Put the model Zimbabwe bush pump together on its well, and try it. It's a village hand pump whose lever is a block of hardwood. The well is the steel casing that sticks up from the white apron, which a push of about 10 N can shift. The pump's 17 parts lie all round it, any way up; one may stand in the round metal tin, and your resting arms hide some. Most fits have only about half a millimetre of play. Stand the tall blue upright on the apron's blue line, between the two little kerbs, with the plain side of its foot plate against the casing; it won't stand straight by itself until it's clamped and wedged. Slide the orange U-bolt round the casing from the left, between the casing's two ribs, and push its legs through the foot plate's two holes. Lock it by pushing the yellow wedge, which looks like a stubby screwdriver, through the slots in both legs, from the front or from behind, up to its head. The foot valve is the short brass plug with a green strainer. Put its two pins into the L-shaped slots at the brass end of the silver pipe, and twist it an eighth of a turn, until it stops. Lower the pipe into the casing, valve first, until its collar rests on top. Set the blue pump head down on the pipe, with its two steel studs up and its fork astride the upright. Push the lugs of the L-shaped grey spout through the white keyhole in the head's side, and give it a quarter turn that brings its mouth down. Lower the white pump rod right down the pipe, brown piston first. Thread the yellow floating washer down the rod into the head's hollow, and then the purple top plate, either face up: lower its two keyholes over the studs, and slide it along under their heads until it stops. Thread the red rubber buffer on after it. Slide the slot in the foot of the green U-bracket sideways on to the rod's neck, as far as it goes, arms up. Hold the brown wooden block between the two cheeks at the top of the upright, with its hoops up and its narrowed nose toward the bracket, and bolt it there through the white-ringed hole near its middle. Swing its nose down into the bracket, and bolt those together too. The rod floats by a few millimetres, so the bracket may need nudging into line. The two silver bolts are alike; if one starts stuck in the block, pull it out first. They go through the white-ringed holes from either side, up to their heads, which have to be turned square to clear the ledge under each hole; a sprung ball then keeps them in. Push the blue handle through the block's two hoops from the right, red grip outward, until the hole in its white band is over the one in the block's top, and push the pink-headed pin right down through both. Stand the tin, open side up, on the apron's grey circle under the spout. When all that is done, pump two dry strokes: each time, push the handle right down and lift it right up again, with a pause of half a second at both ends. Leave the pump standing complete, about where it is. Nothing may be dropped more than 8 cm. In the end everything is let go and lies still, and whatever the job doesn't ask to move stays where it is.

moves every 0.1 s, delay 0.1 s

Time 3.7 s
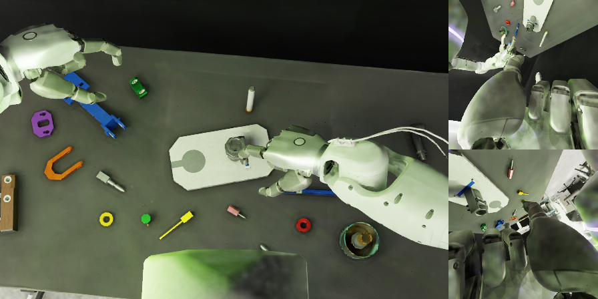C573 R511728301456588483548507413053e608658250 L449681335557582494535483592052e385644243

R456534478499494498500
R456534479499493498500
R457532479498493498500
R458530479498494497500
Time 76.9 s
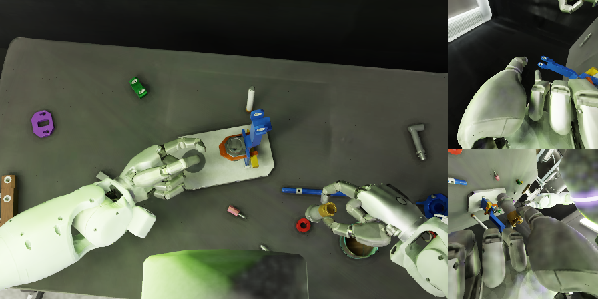C573 R545715285420560501497498400022e625650207 L487707307594466508524577559034e386671238

R451464516501494519490 L509493481476503479500
R453465515500494518490 L513494481477504480500
R455467514500495517490 L516495481477504481500
R463473511500496514490 L517497484481503484500
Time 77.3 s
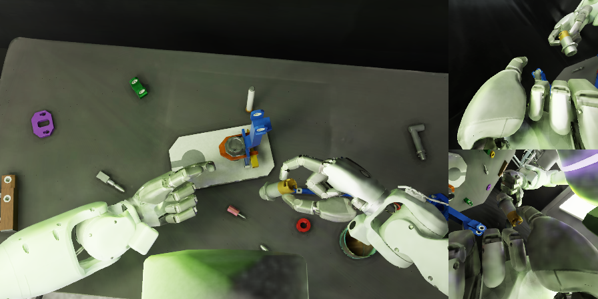C573 R524699293407536495506500400022e623659219 L491704299580444521551582526034e385673236

R471478509500496511490 L517499487486502487500
R481485507500497508490 L512500491490501491500
R488491503501499505490 L508500494494501495500
R494496501 L504500497498501498500
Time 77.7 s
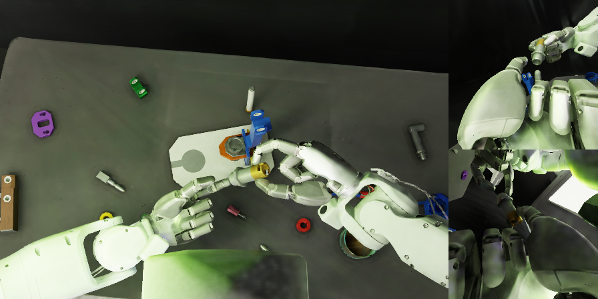C573 R514691297403522491510502401022e619664228 L497703294571437531564576508034e387676236

hold
hold
hold
L503498502
L506495503499499500500
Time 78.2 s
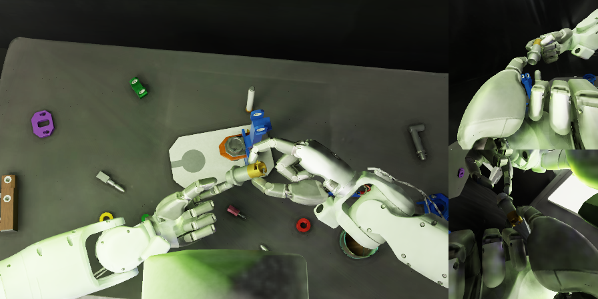C573 R513691297403520491510503401022e619665229 L498703293571437531565576507034e388676237

L509492505
L510491506
L508493504
L506494503
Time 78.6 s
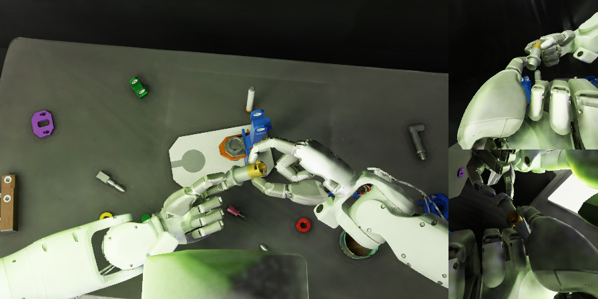C573 R513691297403520491510503401022e619665229 L502700295571437532565576507034e389677239

L503497502500500500465
L500499501500500500465
L500500500500500500479
L500500500499500500479
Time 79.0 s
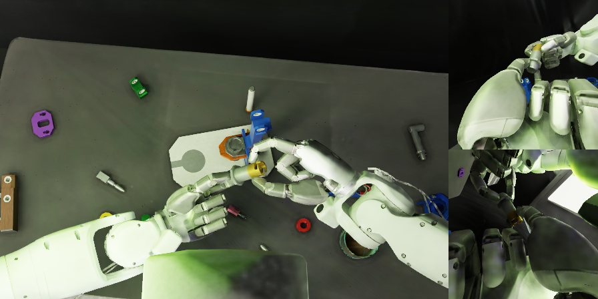C573 R513691297403520491510503401022e619665229 L503698296570437532565576507023e389677240

L500500500500500500479
hold
hold
hold
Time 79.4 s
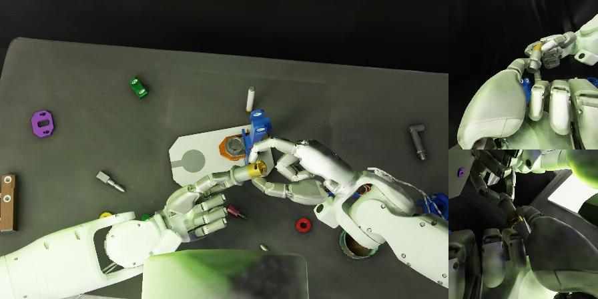C573 R513691297403520491510503401022e619665229 L503698296570437532565576507023e389677240

hold
R500500500500499500519
R500500500500499500519
R500500500500500500515
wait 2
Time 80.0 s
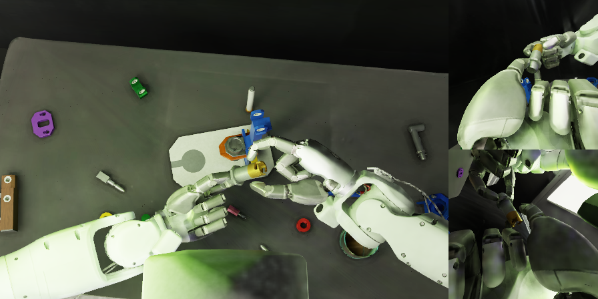C573 R513690297403520490511503401036e619665229 L503698296570437532565576507023e389677239

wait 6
L494496496
L489492492
L476485489499500501490
L464478487
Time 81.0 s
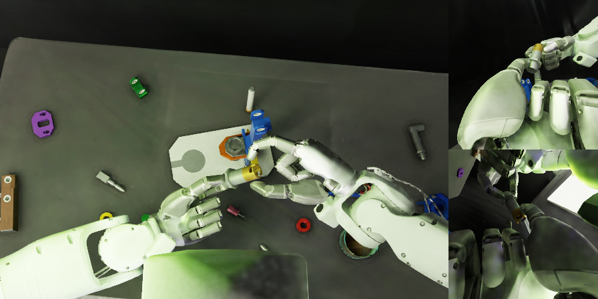C573 R513690297403520490511503401036e619665229 L499696293571437532565576506023e386674236

L458477497499500501490
L456477506
L455479518
L456481528
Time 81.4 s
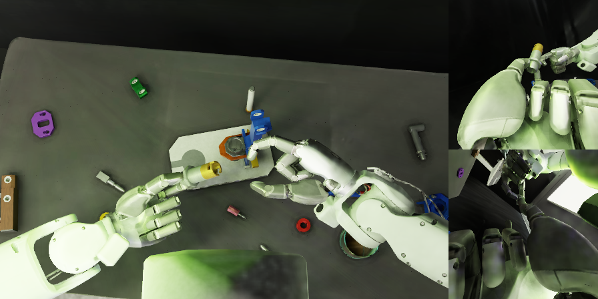C573 R513690297403520490511503401036e619665229 L481686294572438533564577505023e378662224

L466486530501499499490
L475491529
L484495520501500499490
L491497512
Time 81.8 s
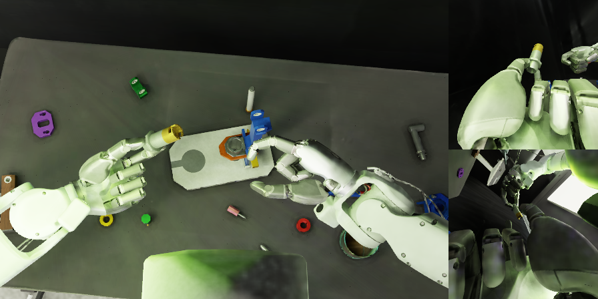C573 R513690297403520490511503401036e619665229 L468681306571438533564576506023e376659222

L496498506
hold
hold
hold
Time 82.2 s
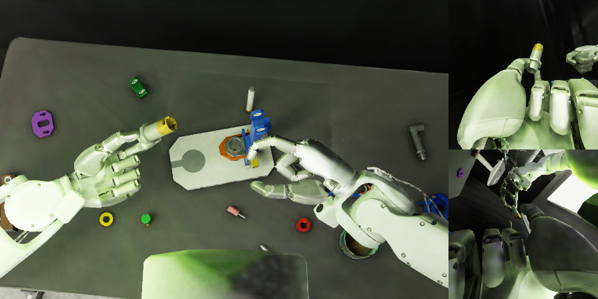C573 R513690297403520490511503401036e619665229 L466681309571437533565576506023e377659223

R507502501
R514503502
R520505503
R523507503
R512510501501498498500
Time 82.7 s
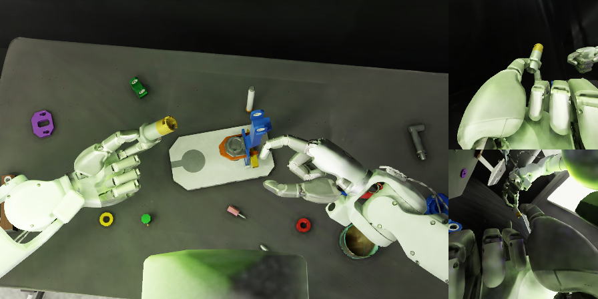C573 R519692298403520490511503401036e620664227 L466681309571437533565576506023e377659223

R500511499501497496500
R483517496503494493500
R472524495505491491500
R462529493507488489500
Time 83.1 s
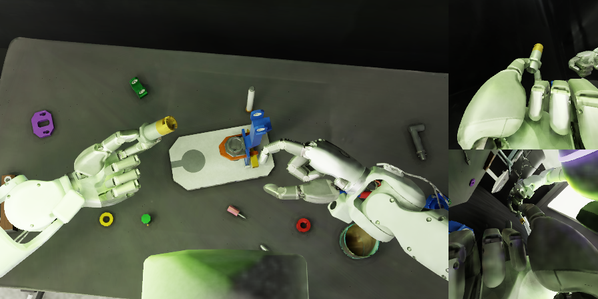C573 R517699297406529484518505402036e618666230 L466681309571437533565576506023e377659223

R456534492508486486500
R454536491508485486500e472522532
R454536491508486486500e468521531
R453536490508486486500
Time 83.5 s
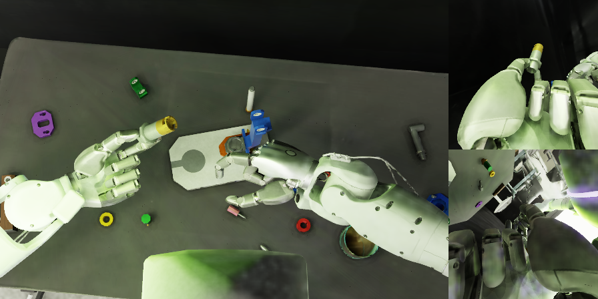C573 R498715294419551471539509408036e608673244 L466681309570437533565576506023e377659223

R453535491508485486500
R453535491508485485500
R453535490508486485500
R456533490508487487500
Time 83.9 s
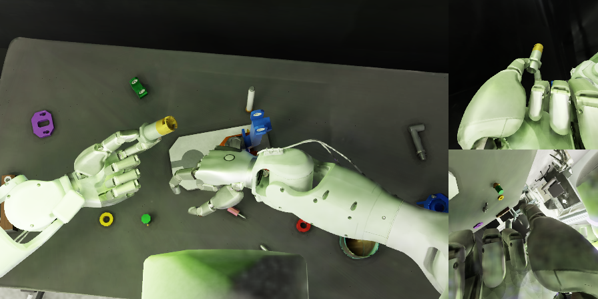C573 R478732292442572462560507420036e590679258 L466681309570437533565576506023e377659223

R459531491507487488500
R466524493506489490500
R473518493505491492500
R483513495503495495500
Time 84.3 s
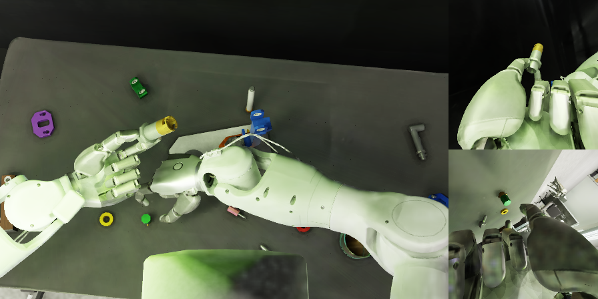C573 R463744289462584461573502432036e571680267 L466681309570437533565576506023e377659223

R489507497501497498500
R495503499
R498500498
hold
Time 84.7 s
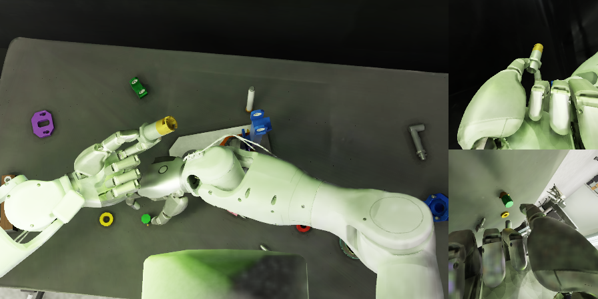C573 R459747289467586461576500435036e564681268 L466681309570437533565576506023e377659223

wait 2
R499507498
R497513496
R496517495500500500496
R496520494
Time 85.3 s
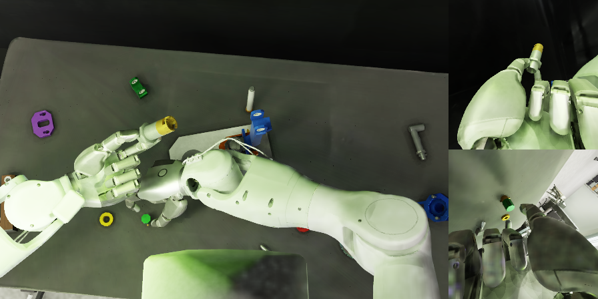C573 R458751288467586461576500435036e563682268 L466681309570437533565576506023e377659223

R496516495500500500495
R497511497
R499505499500500500469
R499501499500500500470
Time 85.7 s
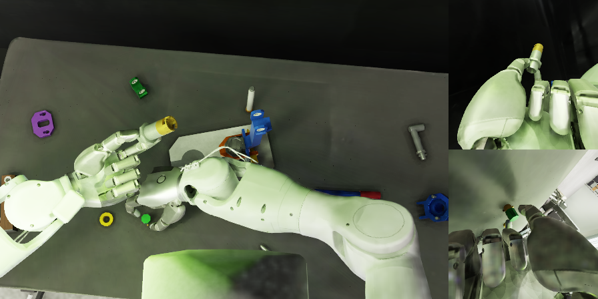C573 R457757286467586462576500435024e560685267 L466681309570437533565576506023e377659223

R499499500500500501486
R500499500500500500486
R500500500500500500486
hold
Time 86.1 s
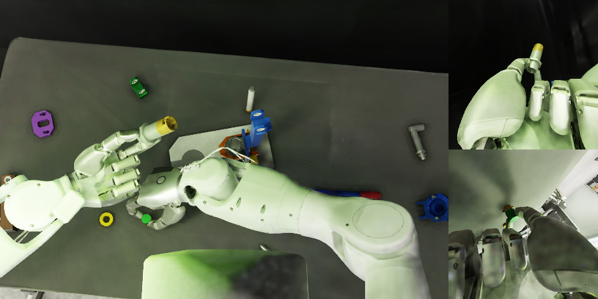C573 R457757286467586461576500435017e560685267 L466681309570437533565576506023e377659223

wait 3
R500493500
R500486500
R506481503499502501490
R511479503498504502490
R524476505494509505490
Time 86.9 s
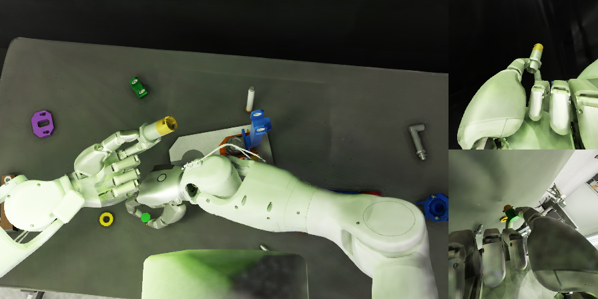C573 R458750286465585461575501434017e565683267 L466681309570437533565576506023e377659223

R534472507491512507490
R540468511489517509490 L501505503502499500490
R542463511487520512490 L501511506504498501490
R541462513485521513490 L502524513507495503490
